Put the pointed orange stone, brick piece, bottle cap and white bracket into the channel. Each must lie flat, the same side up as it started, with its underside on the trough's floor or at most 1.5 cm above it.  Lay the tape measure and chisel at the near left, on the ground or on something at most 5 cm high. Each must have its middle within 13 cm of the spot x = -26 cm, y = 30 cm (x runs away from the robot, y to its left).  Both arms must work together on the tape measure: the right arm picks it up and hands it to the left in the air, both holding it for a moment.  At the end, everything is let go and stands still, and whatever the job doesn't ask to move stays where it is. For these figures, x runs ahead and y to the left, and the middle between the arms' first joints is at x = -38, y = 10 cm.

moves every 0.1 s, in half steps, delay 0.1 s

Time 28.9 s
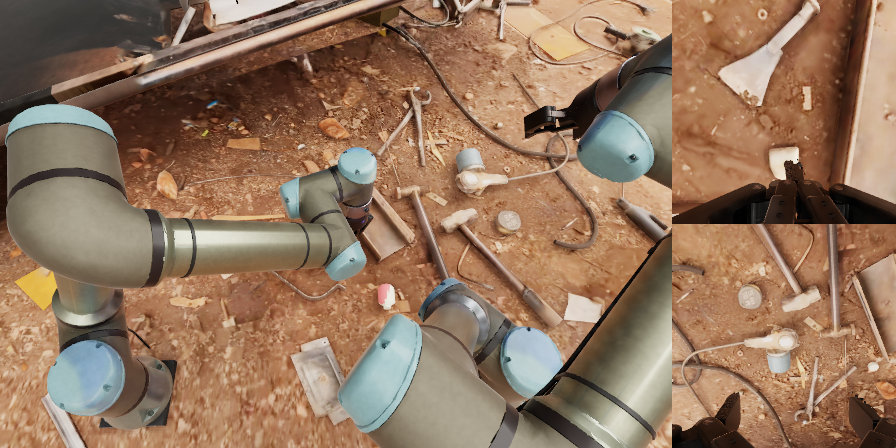C558 R601630379499589546400499499087 L510719368500600500577500564006

L498512494500494500536
L498512494500500500524
L498512494500500500512
L498512496
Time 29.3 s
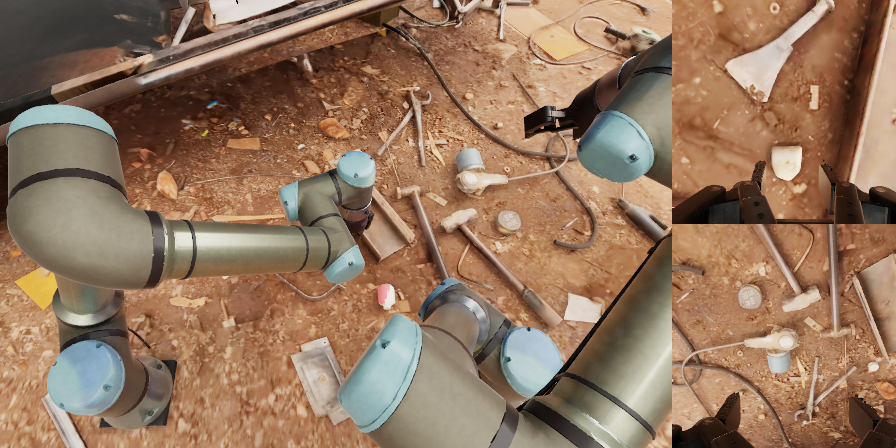C558 R601630379499589546400499499087 L510720367500600501574499568048

L498512496
L498512498
L498512498
L500510500
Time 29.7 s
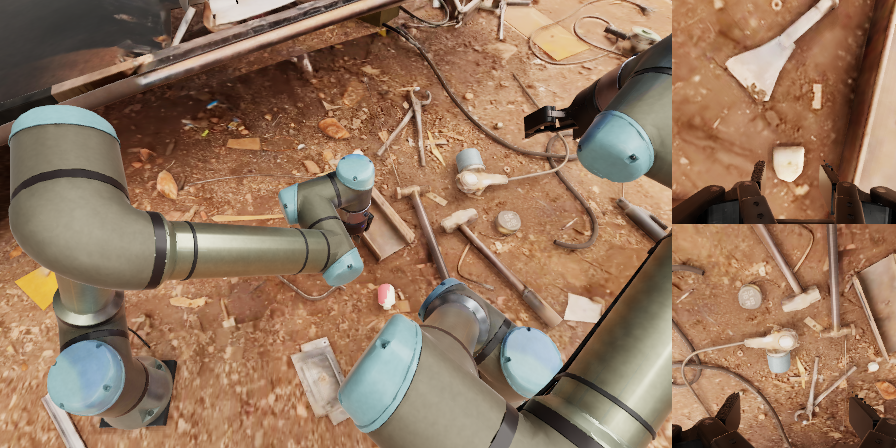C558 R601630379499589546400499499087 L510721366501600501573499568048

L500510498
L500510498
L500510498
L498508500
